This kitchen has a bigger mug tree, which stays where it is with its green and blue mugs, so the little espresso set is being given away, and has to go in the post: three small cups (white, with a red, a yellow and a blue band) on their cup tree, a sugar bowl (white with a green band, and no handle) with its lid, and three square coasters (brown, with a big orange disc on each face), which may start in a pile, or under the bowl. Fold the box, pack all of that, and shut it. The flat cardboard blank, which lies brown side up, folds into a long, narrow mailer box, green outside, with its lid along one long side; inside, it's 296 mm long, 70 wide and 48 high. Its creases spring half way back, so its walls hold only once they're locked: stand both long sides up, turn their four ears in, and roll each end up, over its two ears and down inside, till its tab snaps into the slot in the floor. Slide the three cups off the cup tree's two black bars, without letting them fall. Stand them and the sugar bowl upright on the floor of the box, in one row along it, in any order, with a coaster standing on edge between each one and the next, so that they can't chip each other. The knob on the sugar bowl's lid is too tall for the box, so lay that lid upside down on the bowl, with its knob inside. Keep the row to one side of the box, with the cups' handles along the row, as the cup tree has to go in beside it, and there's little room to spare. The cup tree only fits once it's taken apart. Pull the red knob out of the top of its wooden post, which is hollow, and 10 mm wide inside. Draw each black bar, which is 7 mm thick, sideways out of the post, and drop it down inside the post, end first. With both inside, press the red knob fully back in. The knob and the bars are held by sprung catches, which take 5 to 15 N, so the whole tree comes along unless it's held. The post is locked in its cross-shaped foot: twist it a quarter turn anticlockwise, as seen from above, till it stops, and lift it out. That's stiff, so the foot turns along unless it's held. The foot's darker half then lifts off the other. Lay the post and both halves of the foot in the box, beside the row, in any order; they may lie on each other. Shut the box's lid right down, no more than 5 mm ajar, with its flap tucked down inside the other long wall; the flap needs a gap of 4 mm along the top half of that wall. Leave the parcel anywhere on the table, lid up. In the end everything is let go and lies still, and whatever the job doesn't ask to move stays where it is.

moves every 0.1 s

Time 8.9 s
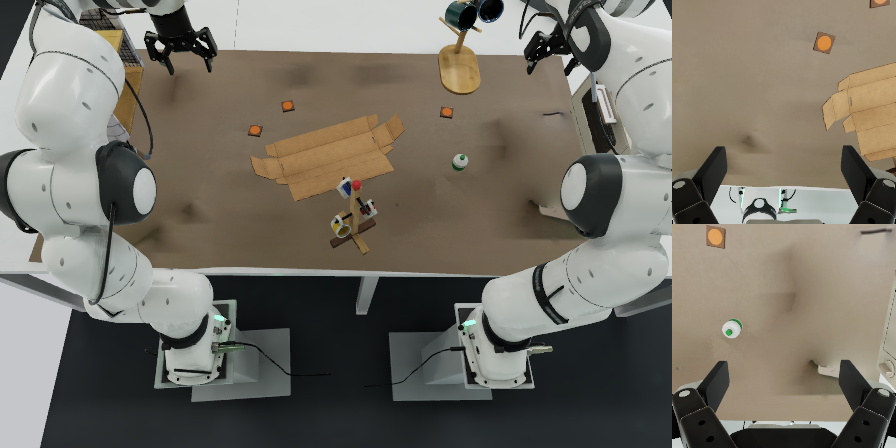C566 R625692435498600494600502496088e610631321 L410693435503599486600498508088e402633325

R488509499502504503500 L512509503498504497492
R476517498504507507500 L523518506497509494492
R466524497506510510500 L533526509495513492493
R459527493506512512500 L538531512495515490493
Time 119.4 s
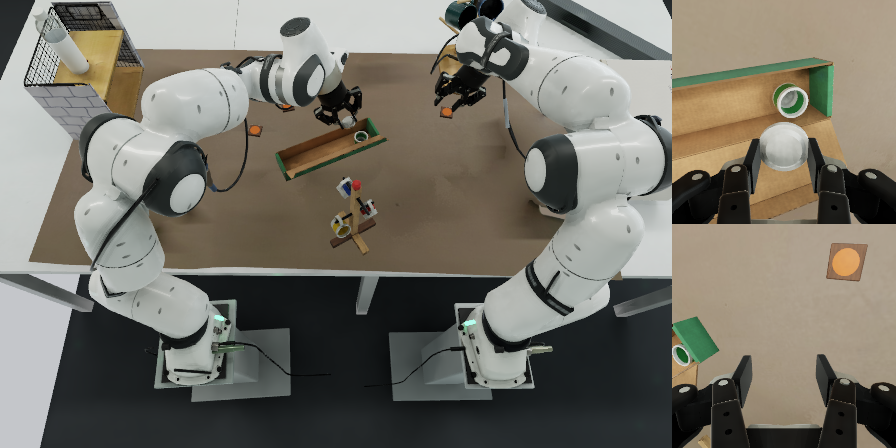C566 R577739452468595500594531488055e601637338 L508740435533594500589469534040e421642341

R546531528497505481500 L513510515498493519490
R548531528497506480500 L513511516499492520490
R547530526497506481500 L510510516499492519490
R544531524498505483505 L510510517500493517490
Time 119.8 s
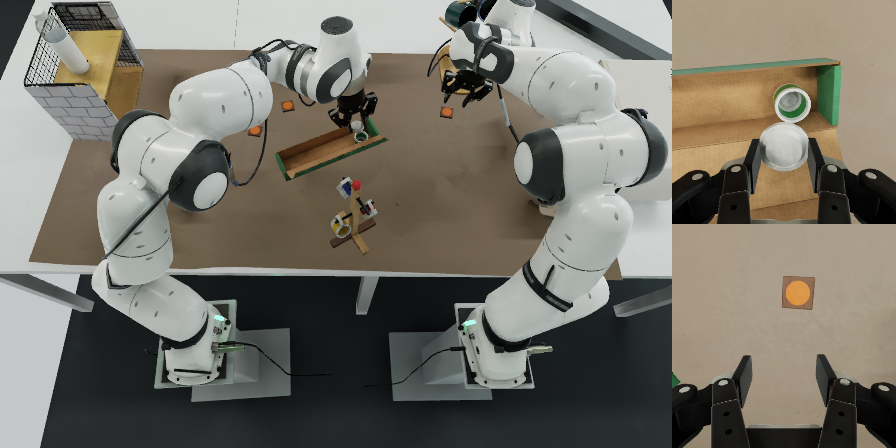C566 R586744458485599502598515484055e599640344 L514744435515599498592486537040e429648347

R540530520498505486505 L507510517501493515490
R537529517497504487500 L503509518501493513490
R533527513497504489500 L500506517501494511490
R528526510497504492500 L496505517502495508490
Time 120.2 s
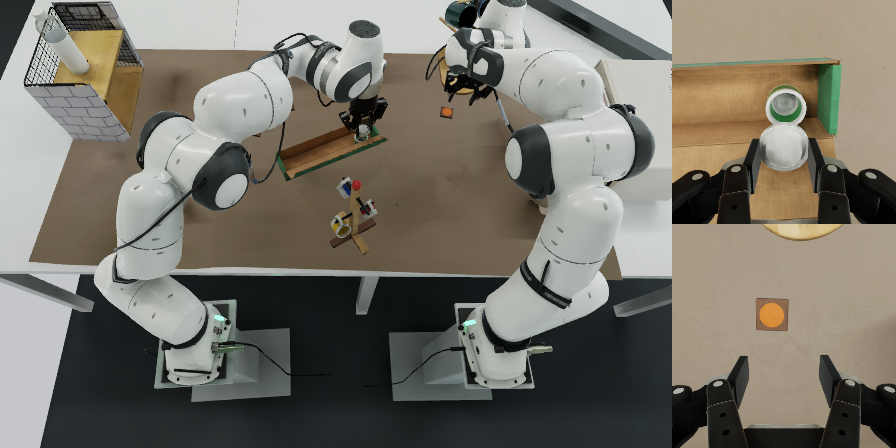C566 R592748463495600503598506482060e597643348 L518749435505600497592497539040e435655351

R524526506497503494500 L493503516503495506490
R522525504497503495500 L491503515503495505490
R522525502497503495500 L489502513503495504490
R521525502497503495500 L490502512503496504490
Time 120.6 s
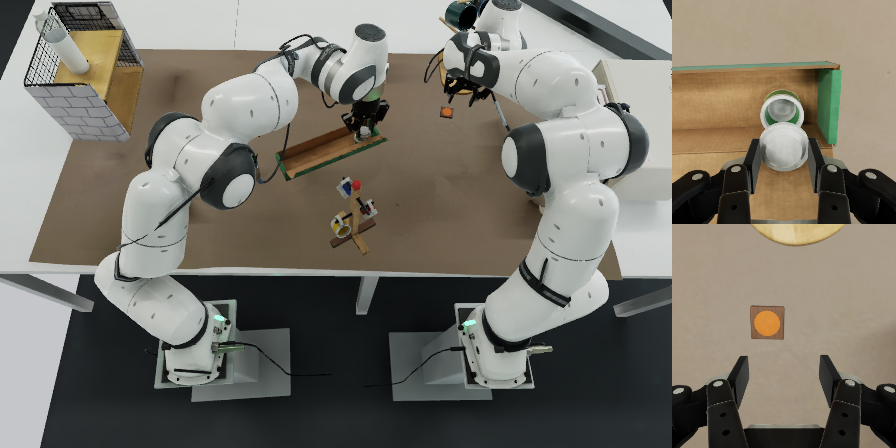C566 R592751464496600503598504482060e597644349 L518752436503600496592499540040e437657352

R521525501496503496500 L490502512503496504490
R521523500496503496500 L491500512503496503490
R521521500496503496500 L491498513503496503490
R520518500497503496500 L491495514504496503490
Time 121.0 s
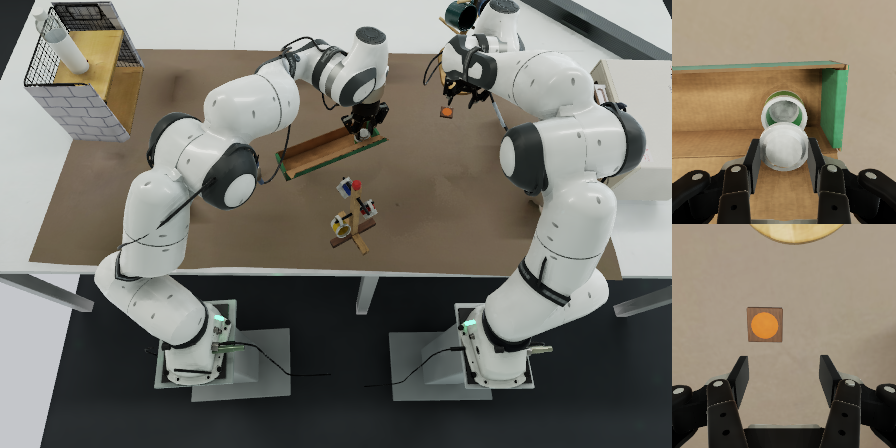C566 R593753464497600502598504482060e596645350 L518754436502600496592500540040e438658353

R520516501497502496500 L491494514504496503490
R520516500497502496500 L491493513504496503490
R520516500497502496500 L491493513504495502490
R518514500497502497500 L493494510503496502490
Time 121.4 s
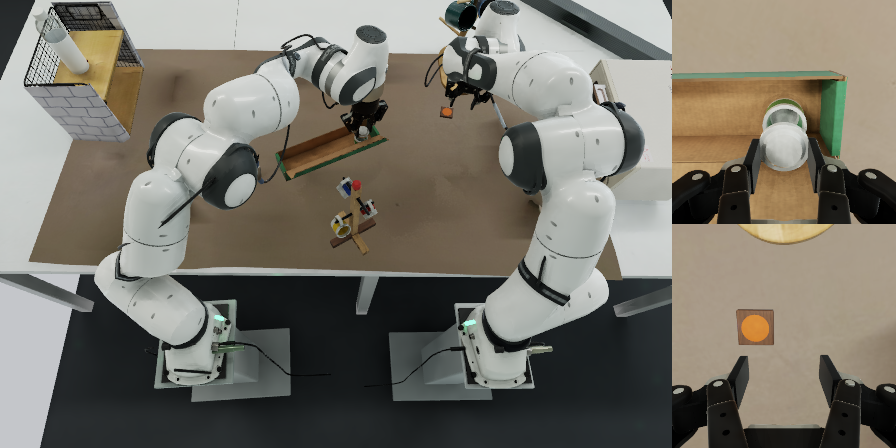C566 R595755464499600501598501481060e596646351 L517753438501600498591500542040e438658353

R512510501498502498500 L494496507502498501490
R505505501 L496498503
L498499500
R499497499
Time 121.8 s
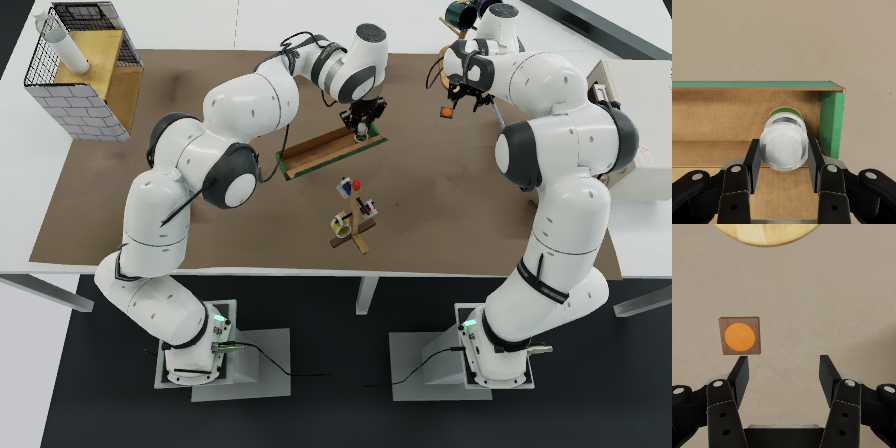C566 R598758465501600500598499479060e596647353 L516753440500600500590500543040e438658353

R499496498
R499497497
R499498496
R499498496
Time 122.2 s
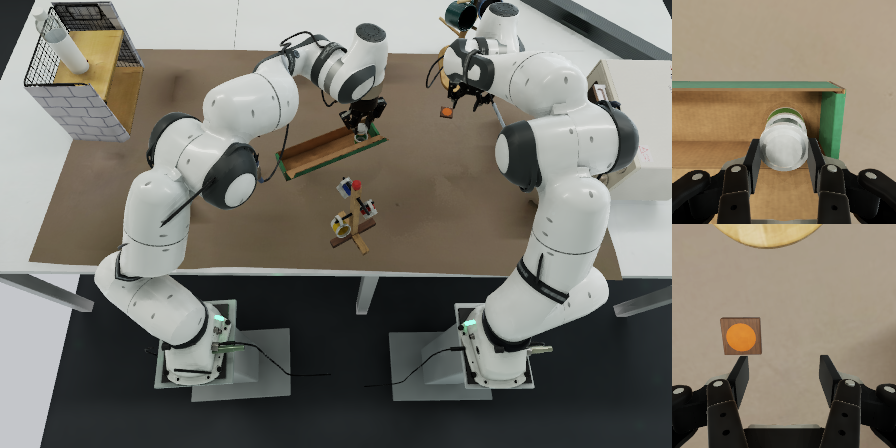C566 R598757465501600500598499479060e596647353 L516753440500600500590500543040e438658353

R499498497
R499498497 L500500498
R499498498 L500500498
R499498498 L500500498
R499498498 L500500498
R500499498
R500500498
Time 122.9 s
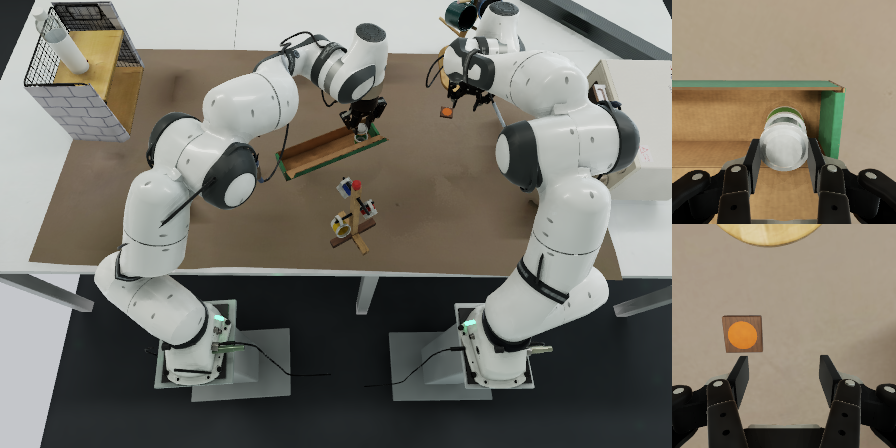C566 R597757465500600500598500479060e596647353 L516753439500600500590500543040e438658353

R501500498
R501501498
R501501498
R500501498
R500501498
hold
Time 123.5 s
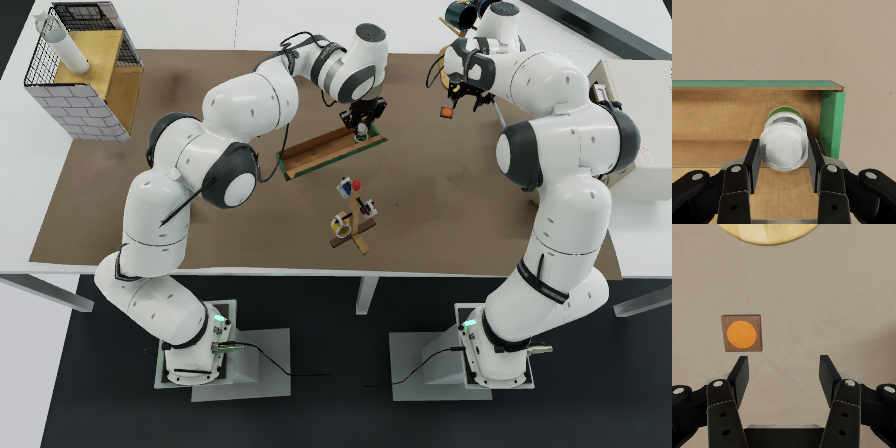C566 R598757464500600500598500479060e596647353 L516753439500600500590500543040e438658353

hold
hold
hold
hold
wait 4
